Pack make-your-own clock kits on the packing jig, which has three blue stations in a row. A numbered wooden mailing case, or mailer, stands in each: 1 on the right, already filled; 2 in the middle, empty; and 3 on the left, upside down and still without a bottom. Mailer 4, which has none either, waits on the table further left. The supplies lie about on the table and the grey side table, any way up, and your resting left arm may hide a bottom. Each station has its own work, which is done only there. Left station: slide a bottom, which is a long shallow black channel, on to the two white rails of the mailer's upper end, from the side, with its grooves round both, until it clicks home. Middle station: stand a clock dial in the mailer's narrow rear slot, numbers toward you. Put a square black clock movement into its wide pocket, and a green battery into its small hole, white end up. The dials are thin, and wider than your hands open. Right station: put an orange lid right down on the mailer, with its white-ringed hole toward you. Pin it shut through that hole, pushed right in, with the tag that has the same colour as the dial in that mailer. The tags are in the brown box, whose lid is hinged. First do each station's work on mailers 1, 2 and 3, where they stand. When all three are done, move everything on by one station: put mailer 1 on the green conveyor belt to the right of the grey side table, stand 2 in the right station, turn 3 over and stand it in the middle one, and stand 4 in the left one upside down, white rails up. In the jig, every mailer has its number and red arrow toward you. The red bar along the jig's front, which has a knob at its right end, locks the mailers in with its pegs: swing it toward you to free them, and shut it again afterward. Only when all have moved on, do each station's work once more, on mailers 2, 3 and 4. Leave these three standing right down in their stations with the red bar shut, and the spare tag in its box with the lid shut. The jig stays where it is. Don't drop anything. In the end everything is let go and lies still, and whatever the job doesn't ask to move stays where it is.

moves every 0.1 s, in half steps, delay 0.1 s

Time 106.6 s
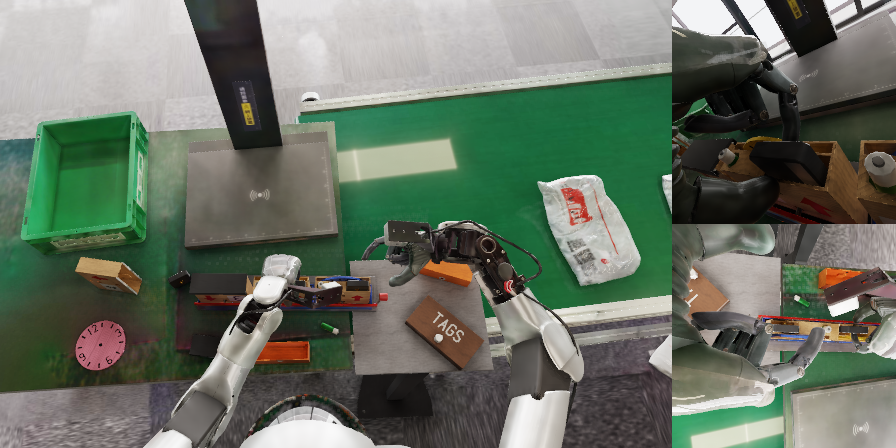C564 R523740336444543429434528570072e596732288 L471787344499600498481498402014e430759265

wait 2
L502500500500500500527
L500500500500500500527
L500500500500500500519
L500500500500500500505
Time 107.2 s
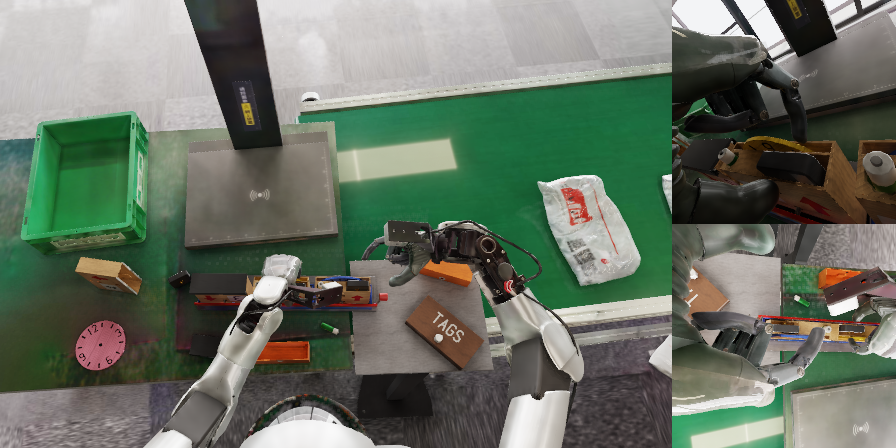C564 R523740336444543429434528570072e596732288 L471787344499600498481498402032e430759265

hold
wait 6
L500488500
L500476500500500498500
L502466502
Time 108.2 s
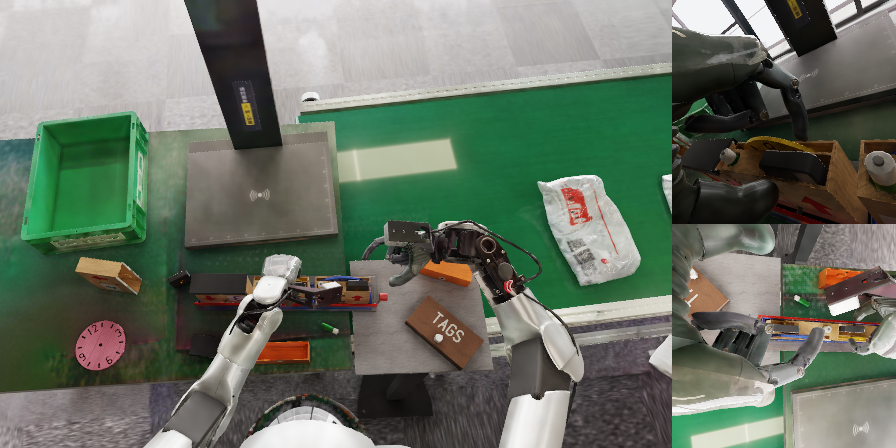C564 R523740336444543429434528570072e596732288 L471785344500600498481498402033e430758265

L500466502500500498500
L502468502
L500468502500500498500
L502478500
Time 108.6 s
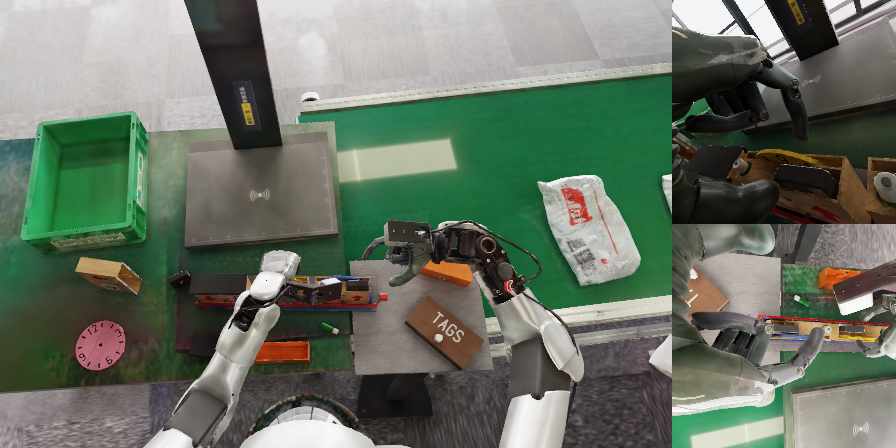C564 R523740336444543429434528570072e596732288 L471780344500600497481497402033e431758266

L501482492496502484500
L502482482491504473500
L496488486494502481500
L494500485494500487500
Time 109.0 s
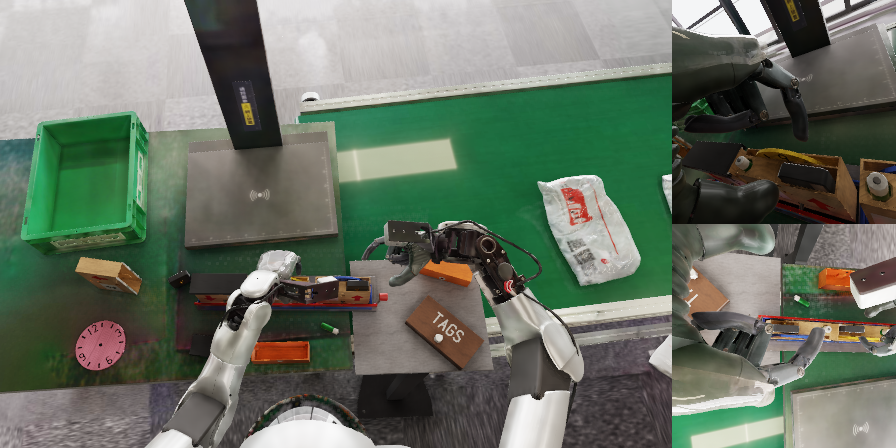C564 R523740336444543429434528570072e596732288 L472776342512599493479496402033e431758265

L497506476494502483500
L497510470492502479500
L496508480494502487500
L496510482497500488500
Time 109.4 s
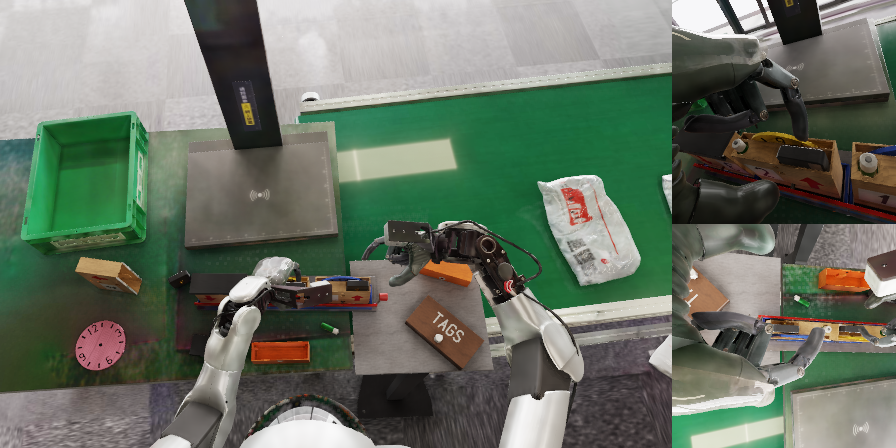C564 R523740336444543429434528570072e596732288 L472776337524596489477495403033e430761261

L497510478496500486500
L495514472494502485500e477516476
L495512474494502485500e473514479
L491514475494500487500
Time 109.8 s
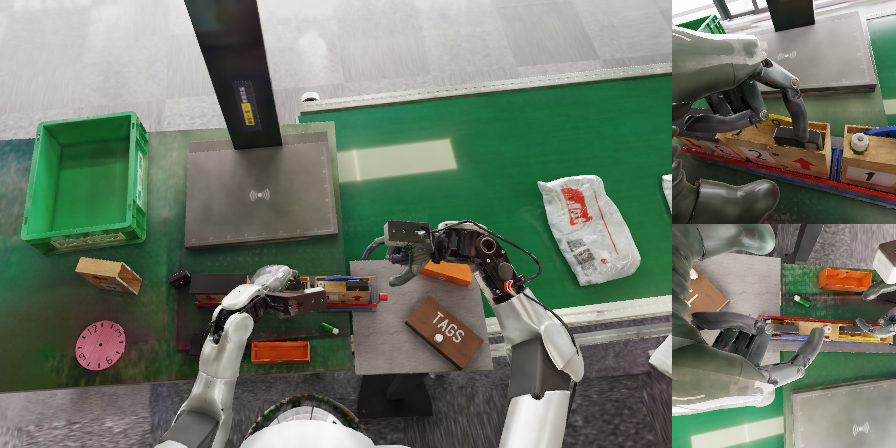C564 R523740336444543429434528570072e596732288 L472778332536592485475494403033e428764256

L495514472494500487500
L495514472494500485500
L497514472496500484500
L495510478497500490500e474510483
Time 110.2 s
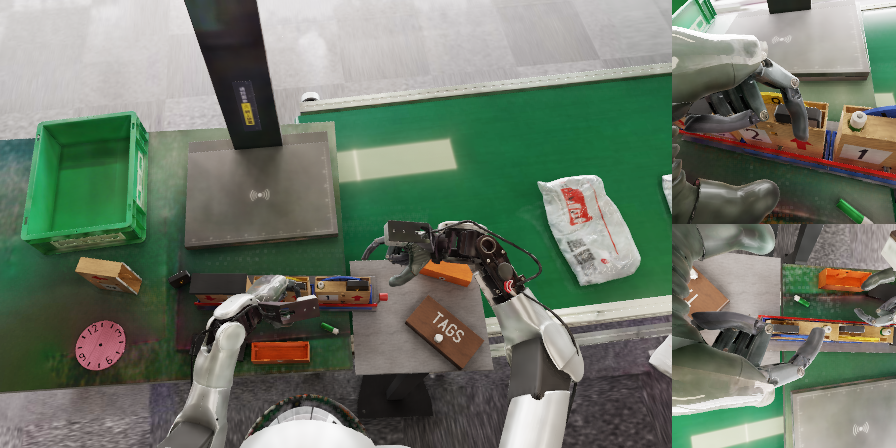C564 R523740336444543429434528570072e596732288 L472780327545588482474493404033e426766252

L495510478497502490500e472508483
L493512477497502490500
L495512470494500487500
L493512471494500487500
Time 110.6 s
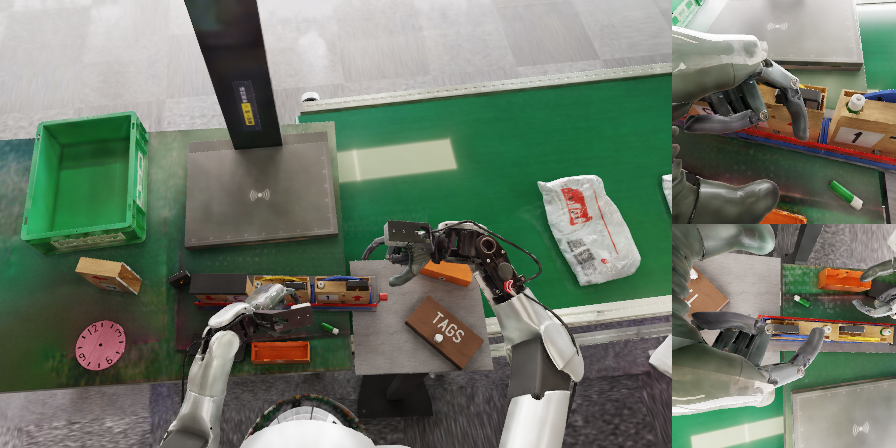C564 R523740336444543429434528570072e596732288 L472782322552583479472493404034e422768247

L495510474497500488500e477508476
L495508476497500488500e475506479
L493510477497502490500
L495508476497502490500
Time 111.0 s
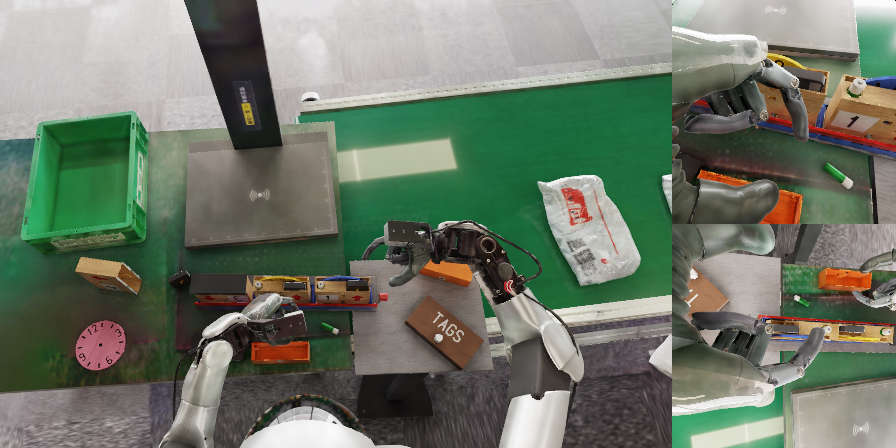C564 R523740336444543429434528570072e596732288 L471784317560577477472493404034e419770242

L494506481497500492500
L496504482497500492500
L496504484497500492500
L494504485497502494500e479502490
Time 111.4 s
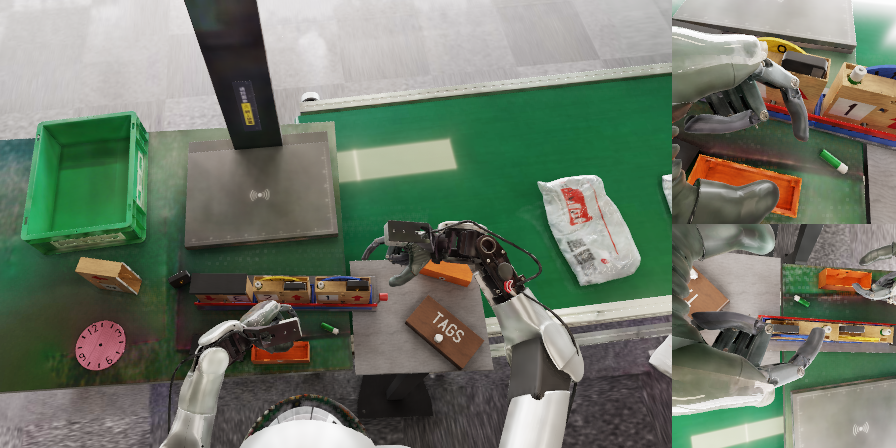C564 R523740336444543429434528570072e596732288 L471785313564572475471493405034e417770239

L494504487498502496500e477502491
L495504493
L499502492500500496500
L499500490499500494500
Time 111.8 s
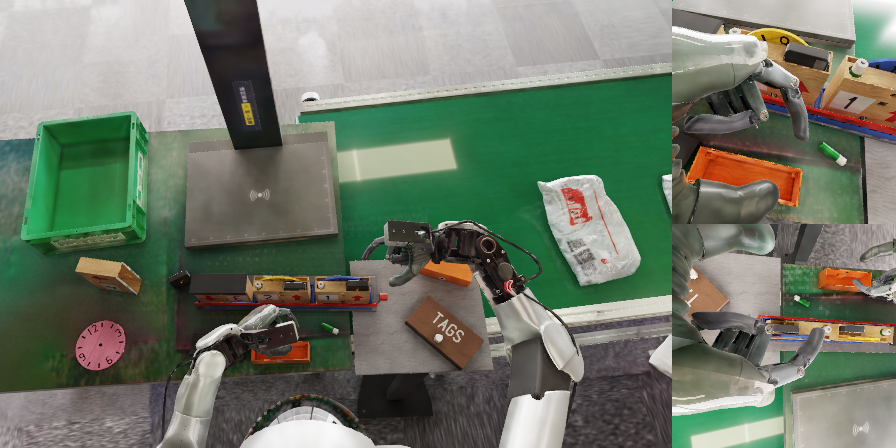C564 R523740336444543429434528570072e596732288 L470785311567570473470493405034e415771237

L497502488497500494500
L497500490497502494500
L497502490
L495502491498502496500
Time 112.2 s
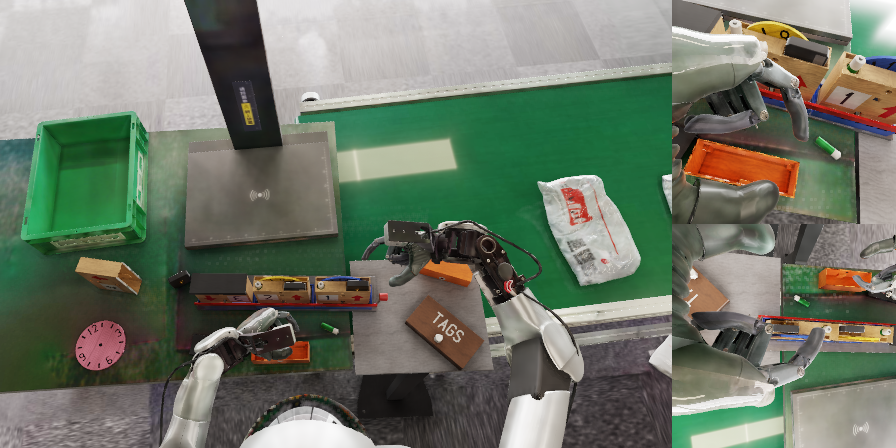C564 R523740336444543429434528570072e596732288 L470785309569566472469493405034e414771235

L495502489497500494500e483500492
L497502488497500494500e483500492
L497504488498502496500
L499500490497502494500
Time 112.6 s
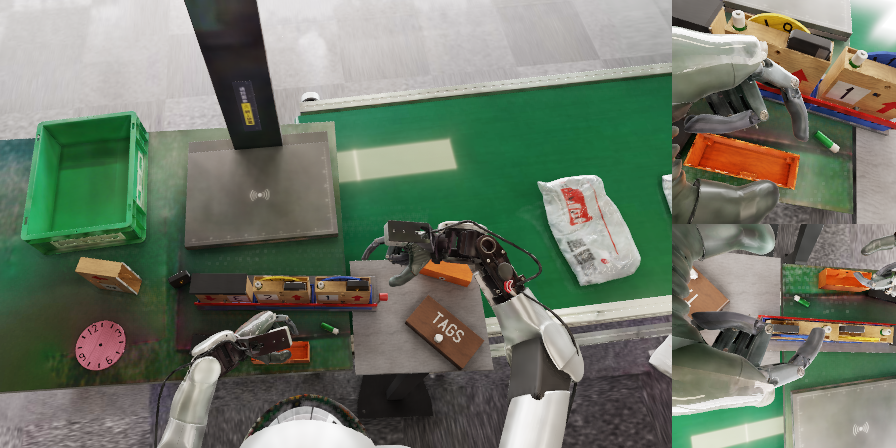C564 R523740336444543429434528570072e596732288 L470785307572563471468492406034e412771234

L497500490
L497502492500500498500
L498502496
hold
